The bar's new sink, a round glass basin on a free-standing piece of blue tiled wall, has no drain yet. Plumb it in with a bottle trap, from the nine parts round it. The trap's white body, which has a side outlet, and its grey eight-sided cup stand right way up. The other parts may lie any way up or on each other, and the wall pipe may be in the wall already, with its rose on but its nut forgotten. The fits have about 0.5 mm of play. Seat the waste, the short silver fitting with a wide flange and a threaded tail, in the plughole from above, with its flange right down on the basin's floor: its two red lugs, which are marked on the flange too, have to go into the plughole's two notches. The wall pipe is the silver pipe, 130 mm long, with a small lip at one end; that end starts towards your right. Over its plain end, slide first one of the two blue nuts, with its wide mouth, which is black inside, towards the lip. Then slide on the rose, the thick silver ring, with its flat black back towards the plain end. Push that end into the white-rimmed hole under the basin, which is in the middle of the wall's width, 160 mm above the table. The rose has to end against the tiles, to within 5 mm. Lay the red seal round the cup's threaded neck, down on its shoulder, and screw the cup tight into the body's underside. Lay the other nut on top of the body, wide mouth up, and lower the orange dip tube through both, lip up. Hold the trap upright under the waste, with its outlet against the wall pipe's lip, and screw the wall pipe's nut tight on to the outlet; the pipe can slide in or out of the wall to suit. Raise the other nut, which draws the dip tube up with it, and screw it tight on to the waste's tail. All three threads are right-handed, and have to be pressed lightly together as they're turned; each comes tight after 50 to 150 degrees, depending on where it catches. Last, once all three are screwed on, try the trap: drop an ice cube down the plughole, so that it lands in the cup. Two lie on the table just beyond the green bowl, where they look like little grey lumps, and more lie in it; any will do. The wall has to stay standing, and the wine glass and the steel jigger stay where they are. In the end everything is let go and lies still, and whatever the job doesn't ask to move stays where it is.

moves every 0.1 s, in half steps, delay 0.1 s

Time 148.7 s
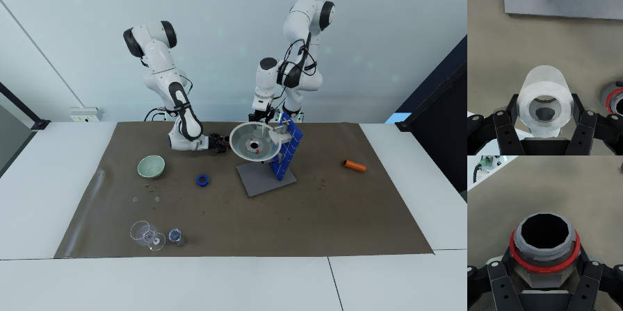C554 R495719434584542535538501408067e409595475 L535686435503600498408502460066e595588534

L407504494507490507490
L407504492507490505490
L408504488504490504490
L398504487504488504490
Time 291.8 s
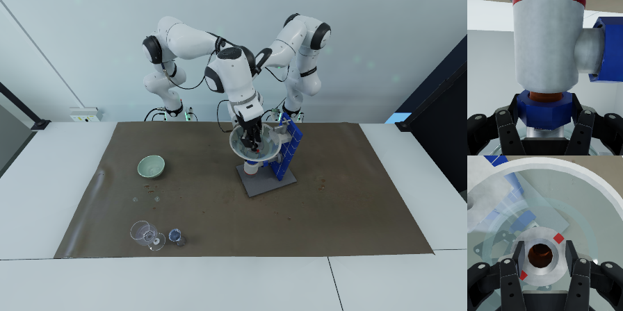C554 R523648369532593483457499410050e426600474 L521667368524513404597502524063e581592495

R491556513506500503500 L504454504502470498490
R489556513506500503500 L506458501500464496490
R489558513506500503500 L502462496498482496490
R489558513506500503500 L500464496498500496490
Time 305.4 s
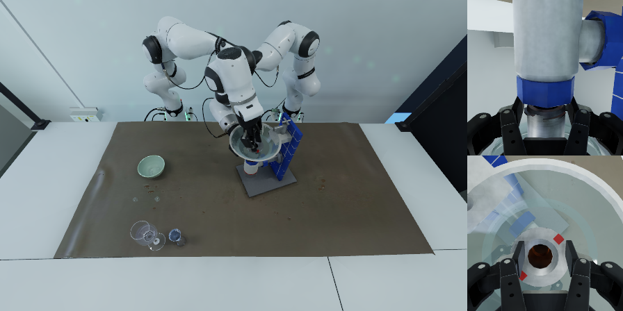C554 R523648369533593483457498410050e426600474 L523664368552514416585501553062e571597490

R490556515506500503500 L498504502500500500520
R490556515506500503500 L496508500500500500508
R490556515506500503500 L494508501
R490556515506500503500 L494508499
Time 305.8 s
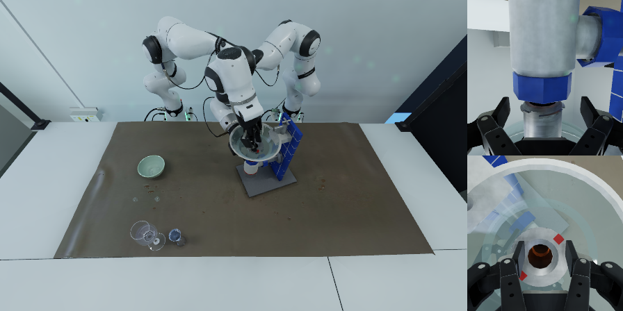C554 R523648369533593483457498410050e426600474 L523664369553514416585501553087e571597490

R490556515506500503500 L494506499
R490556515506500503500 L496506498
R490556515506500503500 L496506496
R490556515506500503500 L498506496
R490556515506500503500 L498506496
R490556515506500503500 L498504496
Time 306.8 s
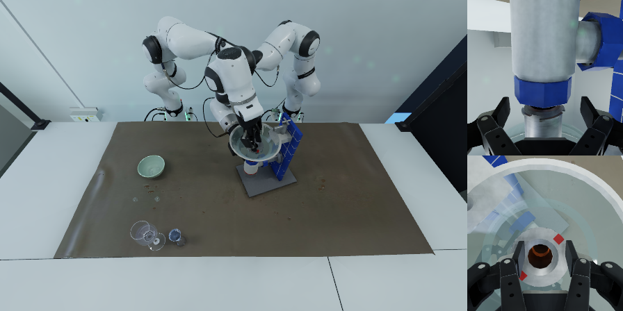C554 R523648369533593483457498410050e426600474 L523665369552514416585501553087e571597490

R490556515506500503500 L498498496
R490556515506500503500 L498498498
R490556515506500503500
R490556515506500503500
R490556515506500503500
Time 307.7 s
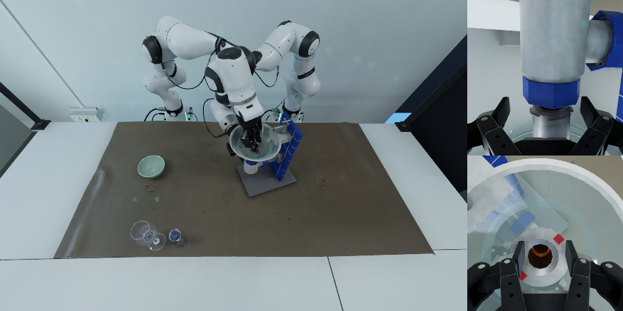C554 R523648369533593483457498410050e426600474 L520665367547512413588501548087e571597490

R490556515506500503500 L513518513504548502500
R490556515506500503500 L512520517506550503500
R490556515506500503500 L510520521506550503500
R490556515506500503500 L511518523506550503500
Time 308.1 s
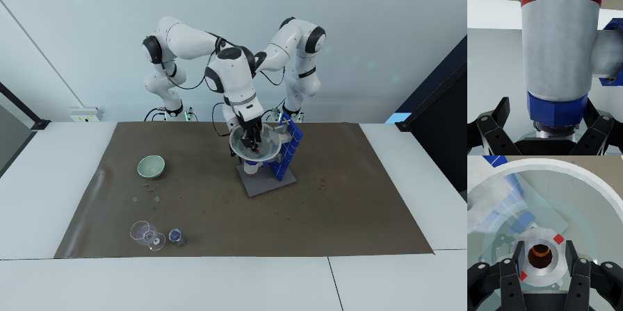C554 R523648369533593483457498410050e426600474 L519668365527510404596500527088e577594492

R490556515506500503500 L513512525506534503500
R490556515506500503500 L517504526506520503500
R490556515506500503500 L513496525504510502500
R490556515506500503500 L508492521504508502500
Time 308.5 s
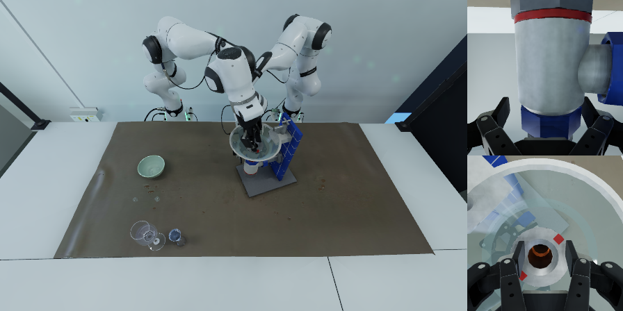C554 R523648369533593483457498410050e426600474 L520671365512512401599500512088e582592494

R490556515506500503500 L508494519502506502500
R490556515506500503500 L508494519502506502500
R490556515506500503500 L512492517
R490556515506500503500 L511494513
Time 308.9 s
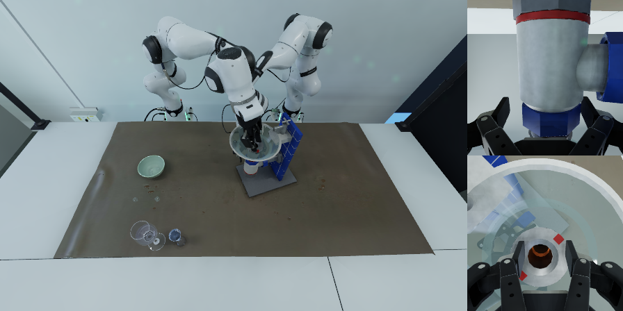C554 R523648369533593483457498410050e426600474 L519671367510513401599500510088e583591495

R490556515506500503500 L509494507
R490556515506500503500 L502498504
R490556515506500503500
R490556515506500503500 L494504497
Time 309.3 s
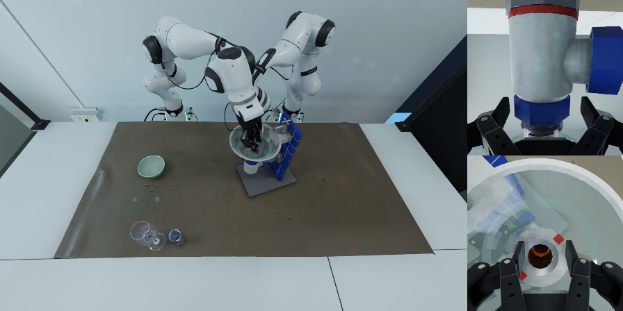C554 R523648369533593483457498410050e426600474 L521670368509513401600501509088e585590497

R490556515506500503500 L494504497
R490556515506500503500 L495504494
R490556515506500503500 L497504494
R490556515506500503500 L497504494
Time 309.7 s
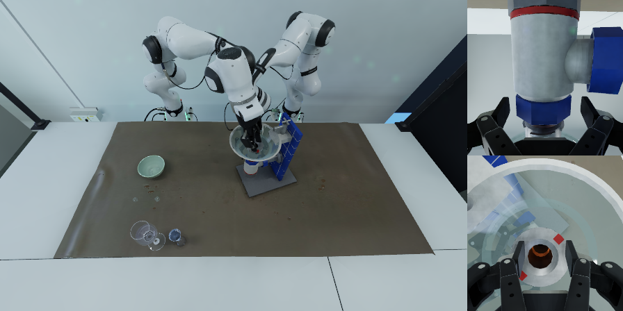C554 R523648369533593483457498410050e426600474 L521670369509513401600501509088e585590497

R490556515506500503500 L497504494
R490558515506500503500 L497504494
R490558515506500503500 L497504494
R490556515506500503500 L497502494
R490556515506500503500 L495500494
R490556515506500503500 L495498494
R490556515506500503500 L498498496
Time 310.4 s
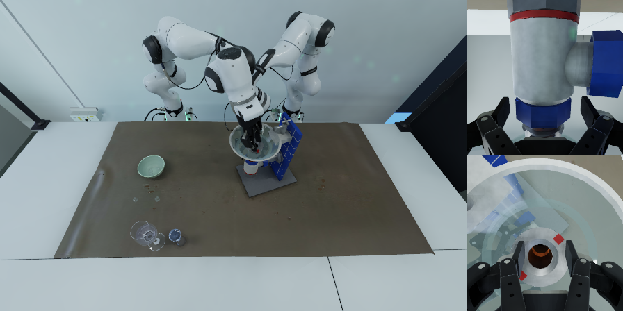C554 R523648369533593483457498410050e426600474 L521670368509514401600500509088e585590497

R490556515506500503500
R490556515506500503500
R490556515506500503500
R490556515506500503500 L500498502500500500460
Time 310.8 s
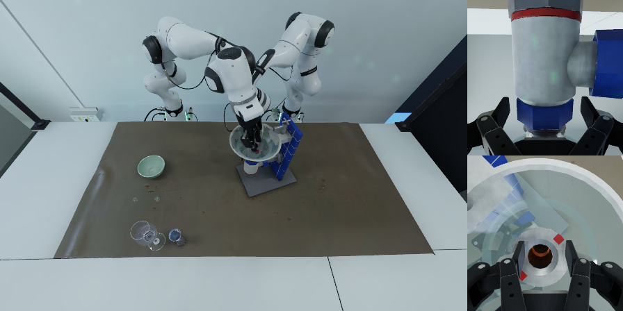C554 R523648369533593483457498410050e426600474 L521670368509513401600500509088e585590496

R490556515506500503500 L500498502500500500460
R490556515506500503500 L500498502500500500460
R490556515506500503500 L500498502500500500460
R490556515506500503500 L500498502500500500460
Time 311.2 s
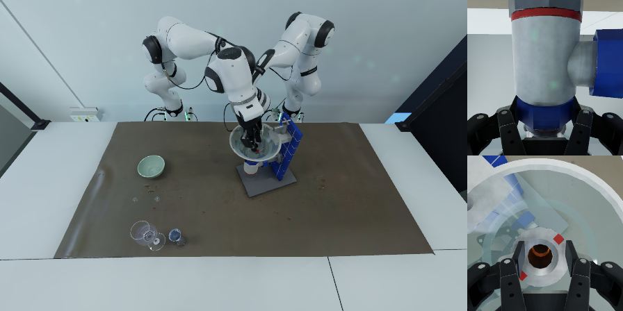C554 R523648369533593483457498410050e426600474 L520670368509513401600500509060e585590496

R490556515506500503500 L500498502500500500460
R490556515506500503500 L500498502500500500460
R490556515506500503500 L500498502
R490554515506500503500 L500498502
R490554515506500503500 L500498502
R490554515506500503500 L500498502
R490554515506500503500 L500498502
R490554515506500503500 L500498502
R490554515506500503500 L500498502
R490554515506500503500 L500498502
R490554515506500503500 L500498502
R490554515506500503500 L500498502
R490554515506500503500 L500498502
R490554515506500503500 L502498502
R490554515506500503500 L500494502
R490554515506500503500 L500488502
R490554515506500503500 L500480502
R490554515506500503500 L500474500
R490554515506500503500 L500468500
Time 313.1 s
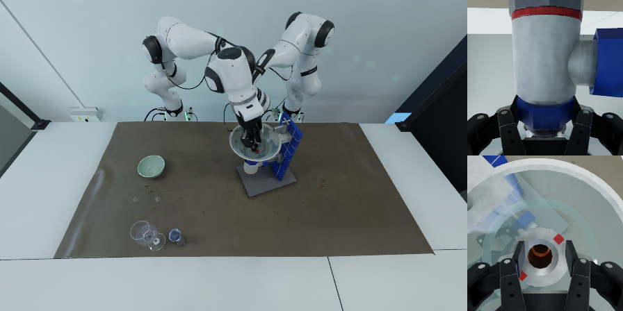C554 R523648369533593483457498410050e426600474 L520670368509513401600501509060e585590497

R490554515506500503500 L500466500
R490554515506500503500 L500464500
R490554515506500503500 L500466500
R490554515506500503500 L500476500
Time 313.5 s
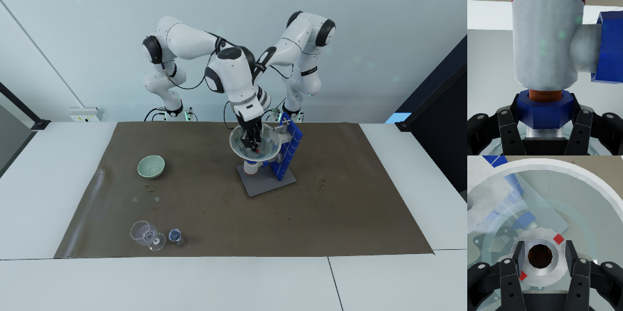C554 R523648369533593483457498410050e426600474 L520666368509512401600502509060e586590498

R490556515506500503500 L502478500
R490556515506500503500 L502478498
R490556515506500503500 L502480498
R490556515506500503500 L502480498
R490556515506500503500 L502480498
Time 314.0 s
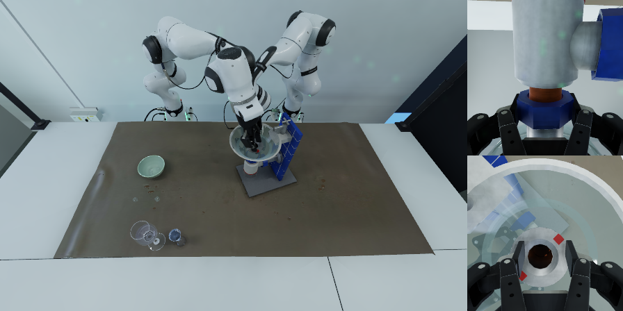C554 R523648369533593483457498410050e426600474 L520666368509512401600501509060e586589498

R490556515506500503500 L502482498
R490556515506500503500 L502490498
R490556515506500503500 L502492498
R490556515506500503500 L502492498
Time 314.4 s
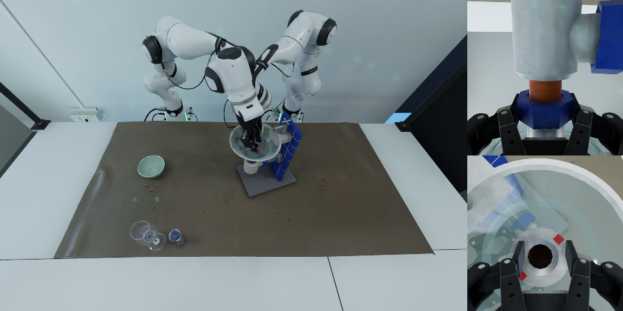C554 R523648369533593483457498410050e426600474 L520664368509514401600501509060e587589498

R490556515506500503500 L502490498
R490556515506500503500 L502490498
R490556515506500503500 L504492498500488500490
R490556515506500503500 L506492499500476500490
R490556515506500503500 L506494499498464500490
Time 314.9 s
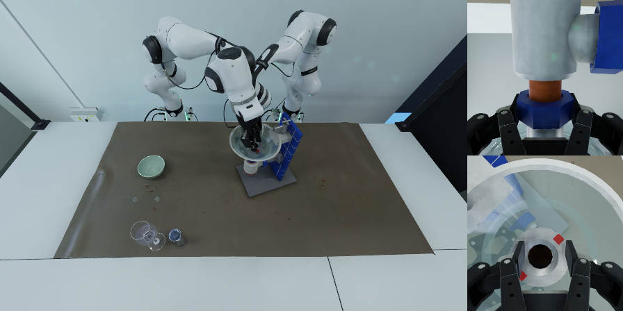C554 R523648369533593483457498410050e426600474 L520665368511515402599501511060e587589498

R490556515506500503500 L508496499494458499490
R490556515506500503500 L508500497492454497490
R490556515506500503500 L508504499492454497490
R490556515506500503500 L508508499494452497490
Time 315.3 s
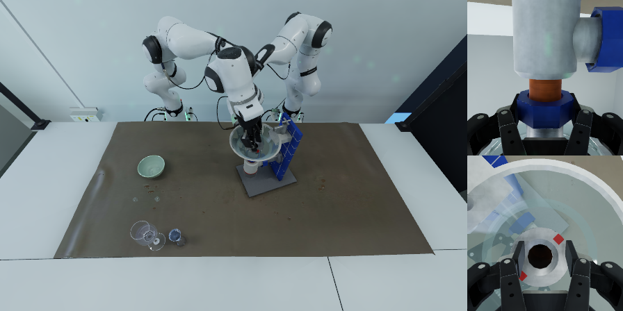C554 R523648369533593483457498410050e426600474 L521665368528517405596501528060e582591496

R490556515506500503500 L508510501493452495490
R490554515506500503500 L508512501493452495490
R489554513506500503500 L506512503493452495490
R489554513506500503500 L506514503495452494490
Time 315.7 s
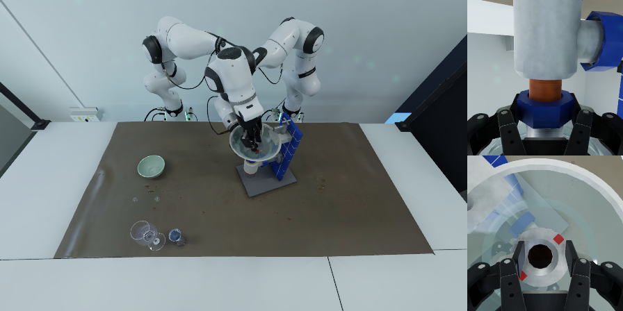C554 R523648369533593483457498410050e426600474 L522665369547517413588502548060e574595492

R490556515506500503500 L506516503495452492490
R490556515506500503500 L506516503495452492490
R489556513506500503500 L506518503495452492490
R490556515506500503500 L507520505497450492490
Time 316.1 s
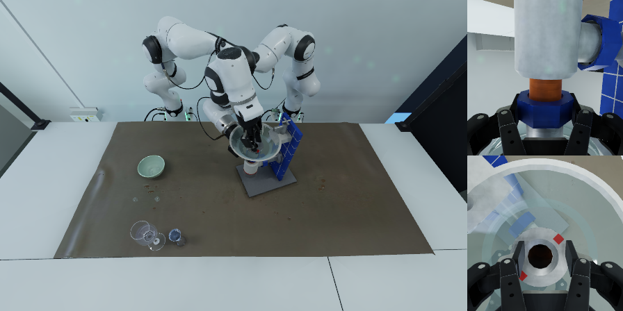C554 R523648369533593483457498410050e426600474 L523665369564517425576502565060e565601487

R490556515506500503500 L507522505497450492490
R490556515506500503500 L505522506497450490490
R490556515506500503500 L505524506497450490490
R490556515506500503500 L505524506497450490490
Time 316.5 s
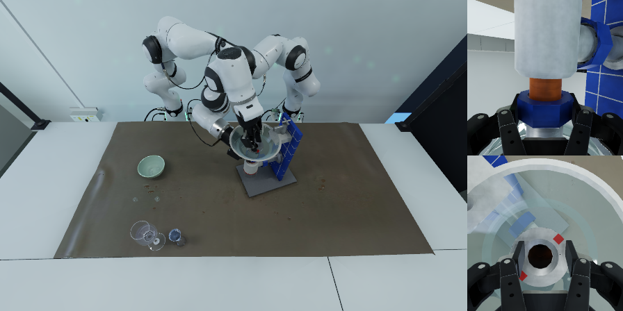C554 R523648369533593483457498410050e426600474 L524665370578518440560502580060e557610481

R489556513506500503500 L505526506499450490490
R490554515506500503500 L505526506499450490490
R490554515506500503500 L503528508499450490490
R490554515506500503500 L503528506499462490490
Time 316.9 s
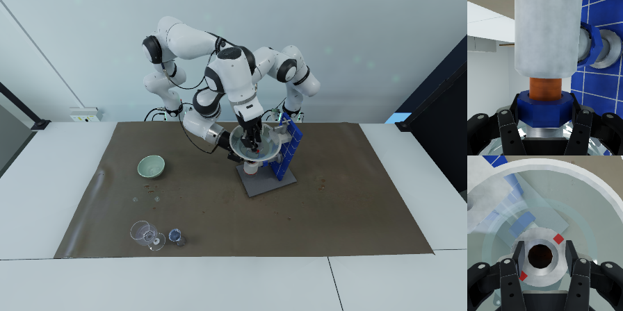C554 R523648369533593483457498410050e426600474 L524665370589518458542502591060e549622476

R490554515506500503500 L502528504499474488490
R490554515506500503500 L502528502501486488490
R490554515506500503500 L502528502501492490490
R490554515506500503500 L500500500500500500490
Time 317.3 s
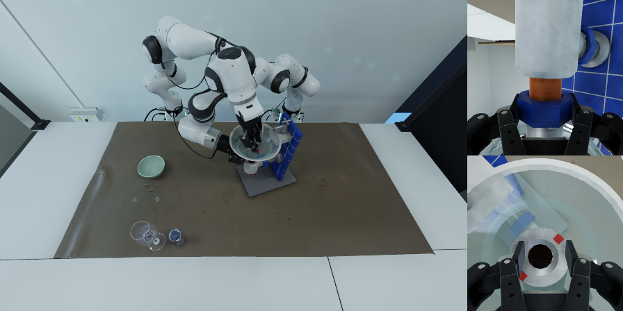C554 R523648369533593483457498410050e426600474 L524665371593518469531503595060e544633472

R490554515506500503500
R490554515506500503500
R490554515506500503500
R490554515506500503500
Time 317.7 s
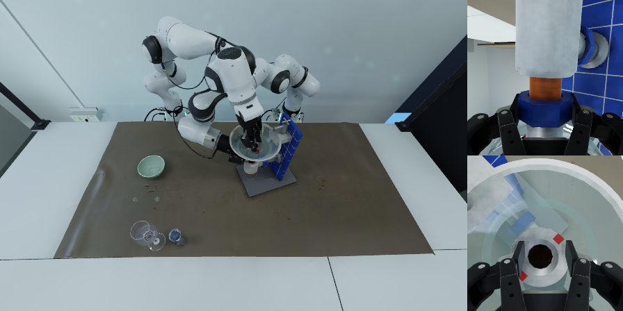C554 R523648369533593483457498410050e426600474 L524665371593519470530503595060e544633472

R490554515506500503500
R490552515506500503500
R490552515506500503500
R490552515506500503500
R490554515506500503500
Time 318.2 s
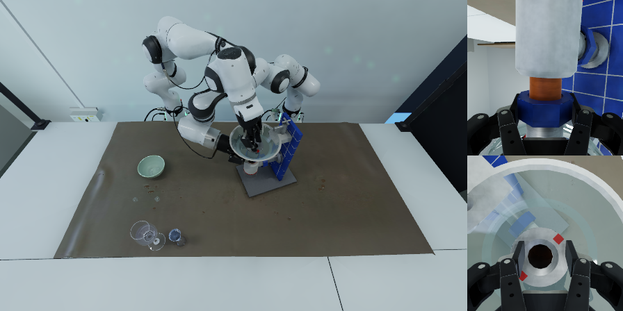C554 R523648369533593483457498410050e426600474 L524665371593519470531503595060e544633472

R490554515506500503500
R490554515506500503500
R490554515506500503500
R490554515506500503500
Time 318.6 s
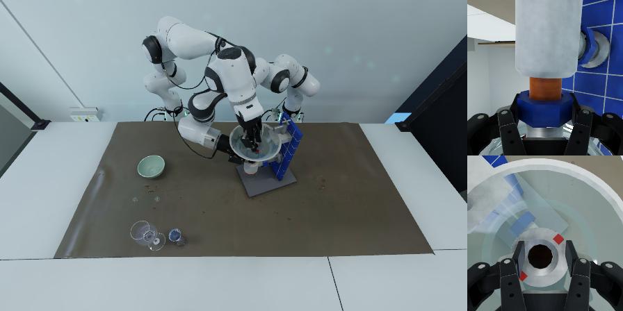C554 R523648369533593483457498410050e426600474 L524665371593519469531502595060e544633472

R490556515506500503500
R490556515506500503500
R490556515506500503500
R490556515506500503500 L500504500
R490556515506500503500 L500508500
R490556515506500503500 L500510500
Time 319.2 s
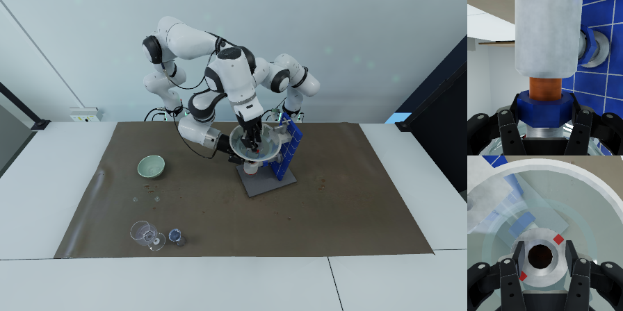C554 R523648369533593483457498410050e426600474 L524665371593518469531502595060e544633472

R490556515506500503500 L500514500
R490556515506500503500 L500514500
R490556515506500503500 L500514500
R490556515506500503500 L500514500
R490556515506500503500 L500514500
R490556515506500503500 L500514500
R490556515506500503500 L500514500
R490556515506500503500 L500514500
R490556515506500503500 L500514500
R490556515506500503500 L500514500
R490556515506500503500 L500510500
R490556515506500503500 L500504500
R490556515506500503500 L500504500500498502528
R490556515506500503500 L500504500500498502528
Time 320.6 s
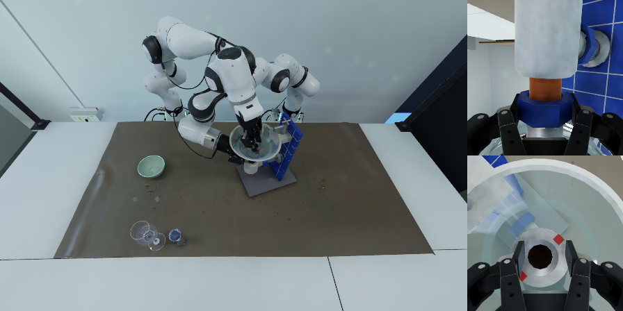C554 R523648369533593483457498410050e426600474 L524665371593517468532502595060e544633472

R490556515506500503500 L500504500500498502528
R490556515506500503500 L500504500500498502523
R490556515506500503500 L500504500500498502511
R490556515506500503500 L500504500
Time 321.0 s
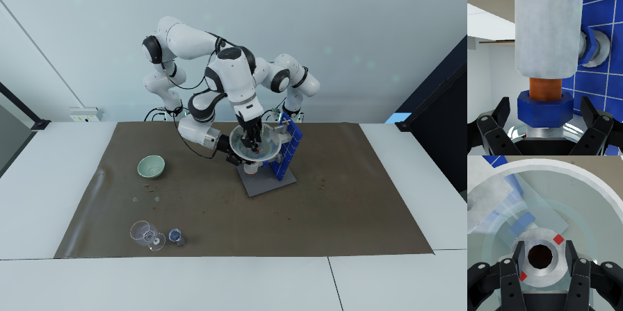C554 R523648369533593483457498410050e426600474 L524665371593517468532502595087e544633472

R490556515506500503500 L500504500
R490556515506500503500 L500504500
R490556515506500503500 L500504500
R490556515506500503500 L500504500
R490556515506500503500 L500504500
R490554515506500503500 L500504500
R490554515506500503500 L500506502
R490554515506500503500 L500506502
R490554515506500503500 L500506504
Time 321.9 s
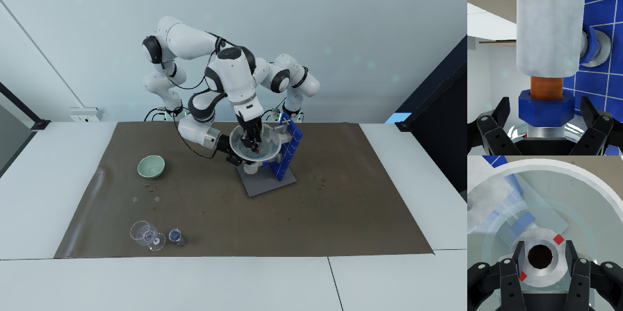C554 R523648369533593483457498410050e426600474 L524664370593518468532503595087e544633472

R490554515506500503500 L500504504
R490554515506500503500 L500502502502512496500
R490554515506500503500 L500498500501526490500
R490554515506500503500 L500496498501540490500
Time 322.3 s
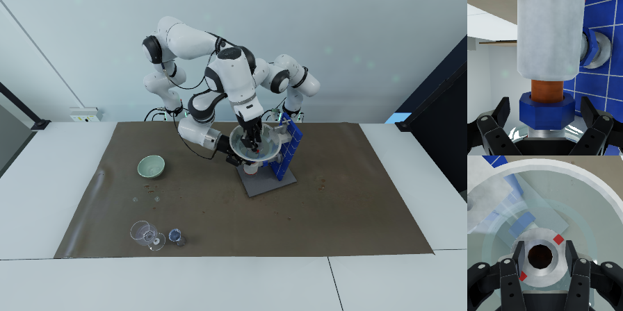C554 R523648369533593483457498410050e426600474 L524666370593518468533502595087e544632472

R490554515506500503500 L504488500497548490500
R490554515506500503500 L509480509497550492500
R490554515506500503500 L514476515497552494500
R490554515506500503500 L516478514499552494500
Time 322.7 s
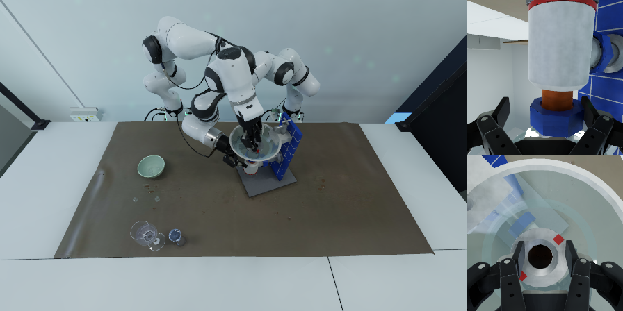C554 R523648369533593483457498410050e426600474 L521667368586515451549501587087e548623476

R490554515506500503500 L517480512500554496500
R490554515506500503500 L517482510498554496500
R490554515506500503500 L517484508498554496500
R490554515506500503500 L519486506498554496500
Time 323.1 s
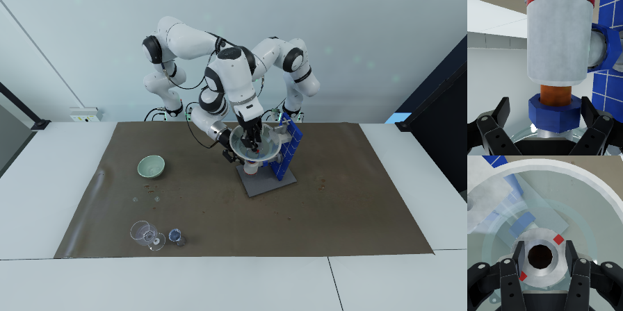C554 R523648369533593483457498410050e426600474 L520666368573515434567501574088e557610482

R490554515506500503500 L519488504498554496500
R490554515506500503500 L519490504500554498500
R490554515506500503500 L517492504500554498500
R490556515506500503500 L519494506500540500500
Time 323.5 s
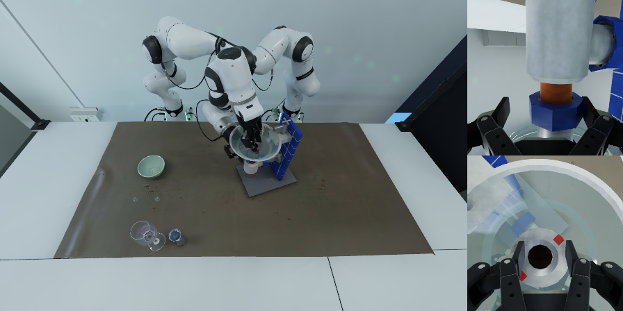C554 R523648369533593483457498410050e426600474 L520665367557513419582501557088e565601488

R488556515506500503500 L519496510500528500500
R488556515506500503500 L516498514502516500500
R490556515506500503500 L510500515500512500500
R490556515506500503500 L508500513500510500500
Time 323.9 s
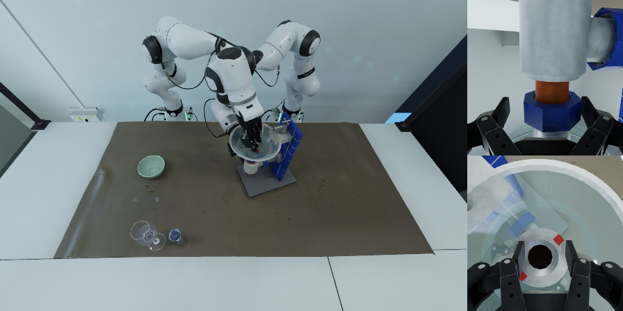C554 R523648369533593483457498410050e426600474 L521664367548513413587501549087e571597490

R488556515506500503500 L508500513500510500500
R488556515506500503500 L512502515500508500500
R488556515506500503500 L513502513
R488556515506500503500 L511504511
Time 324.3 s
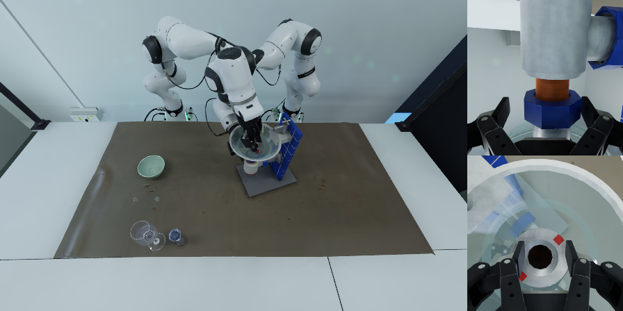C554 R523648369533593483457498410050e426600474 L521664367545513412589502545087e573596491

R488556515506500503500 L505504508
R488556515506500503500 L500504502
R488556515506500503500 L496502498
R488556515506500503500 L494502497
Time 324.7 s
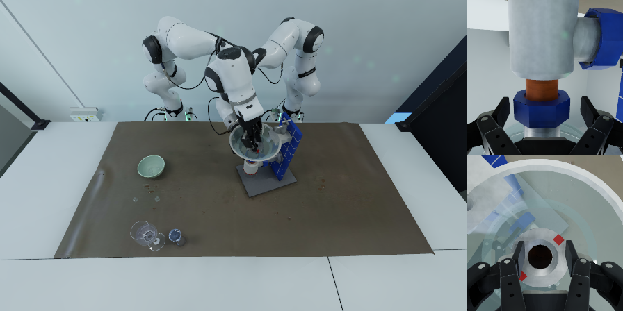C554 R523648369533593483457498410050e426600474 L523664369544514411590501544087e575594493

R488556515506500503500 L496500496
R490556515506500503500 L496502496
R488556515506500503500 L496502496
R488556515506500503500 L497502494
R488556515506500503500 L497502494
R488556515506500503500 L497502494
R490556515506500503500 L496502496
R490556515506500503500 L496502496
R488556515506500503500 L496502496
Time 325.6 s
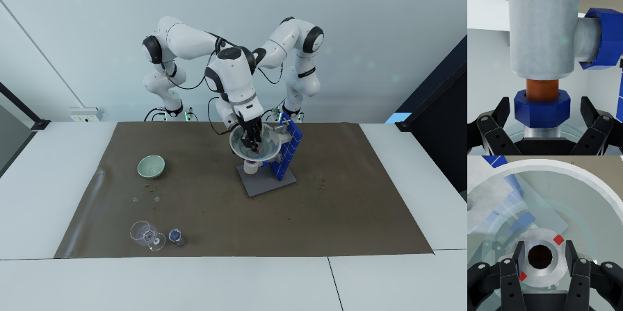C554 R523648369533593483457498410050e426600474 L523664369544513411590501544087e574594493

R488556515506500503500 L498500496
R488556515506500503500 L498500498
R488556515506500503500
R488556515506500503500
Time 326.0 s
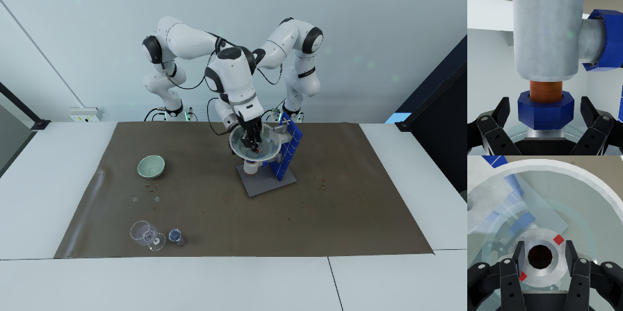C554 R523648369533593483457498410050e426600474 L522665368544513411590501544087e574595492

R488556515506500503500 L502498502500500498460
R488556515506500503500 L504498502500500498460
R488556515506500503500 L502498502500500498460
R490556515506500503500 L502498502500500500460
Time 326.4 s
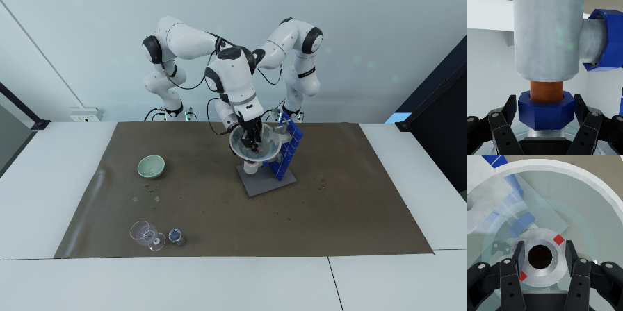C554 R523648369533593483457498410050e426600474 L522665368544513411589501545067e574595492

R488556515506500503500 L500500502500500500460
R488556515506500503500 L500500502500500500460
R488558515506500503500 L500500502500500500460
R488558515506500503500
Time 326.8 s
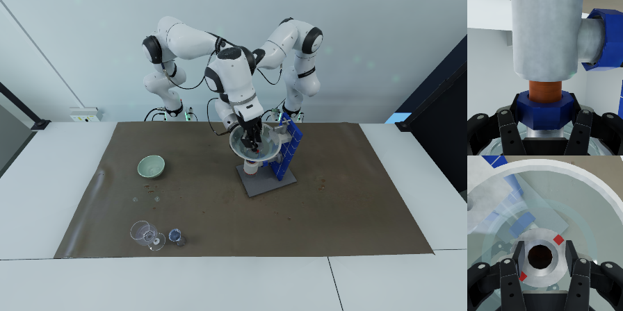C554 R523648369533593483457498410050e426600474 L522664368544513411589501545060e573595492

R488558515506500503500
R488556515506500503500
R488556515506500503500
R488556515506500503500
R488556515506500503500
R488556515506500503500
R488556515506500503500
R488556515506500503500
R488556515506500503500
R488556515506500503500
R488556515506500503500
R488556515506500503500 L502498502502486500490
R488556515506500503500 L504494504502474500490
R488556515506500503500 L507494505502460500490
R488556515506500503500 L507494505502452500490
R488556515506500503500 L500500500500500500490
R488556515506500503500 L500500500500500500490
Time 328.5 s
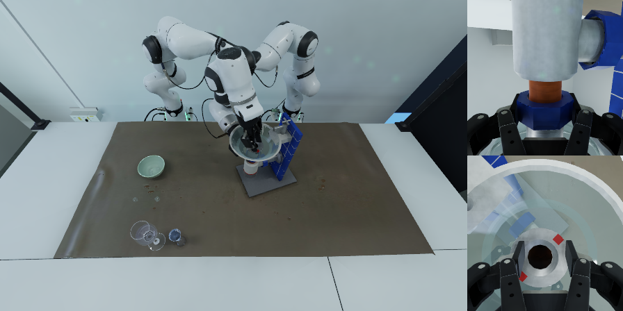C554 R523648369533593483457498410050e426600474 L523664368555512417583501555060e569598490

R488556515506500503500 L500500500502506502490
R490556515506500503500
R490556515506500503500
R488556515506500503500 L502500502502498504490
R488556515506500503500 L502500502502494504490
R490556515506500503500 L502500502502488504490
R490556515506500503500 L504500504502484504490
R488556515507500505500 L504500504502480504490
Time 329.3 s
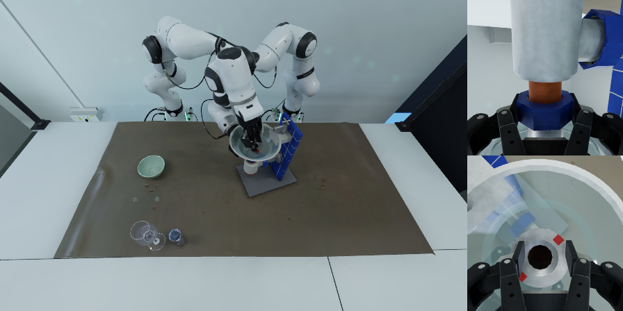C554 R523648369533593483457498410050e426600474 L523664369555511417583501556060e568599490

R488554515507500505500 L504500504502476502490
R488554515507500505500 L500500500500500500490
R488556515507500505500 L500500500500500500490
R488556515507500505500
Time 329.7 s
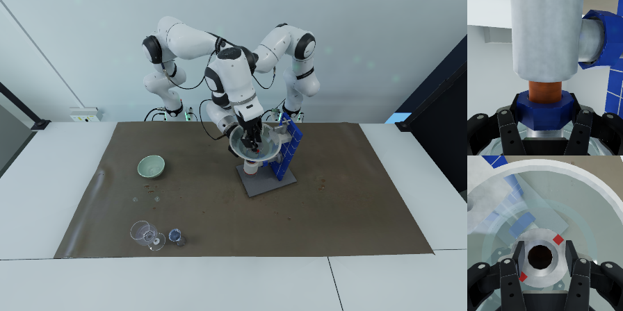C554 R523648369533593483457498410050e426600474 L523664369558511419581501558060e567599489

R488556515507500505500
R488556515507500505500 L500500500500502500528
R488556515507500505500 L500500500500502500528
R488556515507500505500 L500500500500502500528
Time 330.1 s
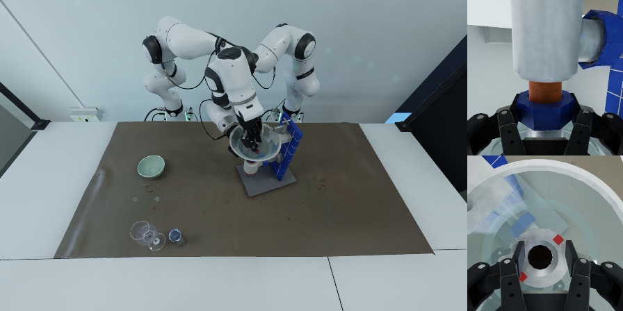C554 R523648369533593483457498410050e426600474 L523664369558511419581501558062e567599489

R488556515507500505500 L500500500500502500523
R488556515507500505500 L502502500500500502511
R488556515507500505500 L504502500
R488556515507500505500 L504500498
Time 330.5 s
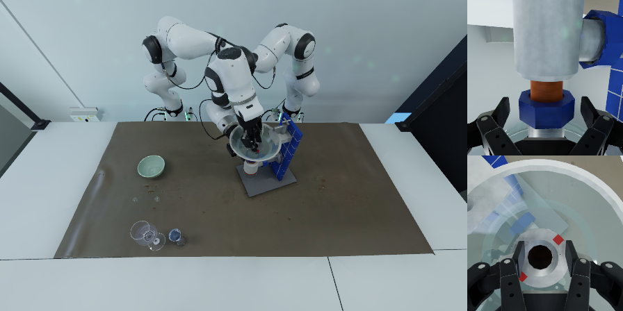C554 R523648369533593483457498410050e426600474 L522664369557510419582501558088e567599489

R488556515507500505500 L504500498
R488556515507500505500 L504500498
R488556515507500505500 L504500500
R488556515507500505500
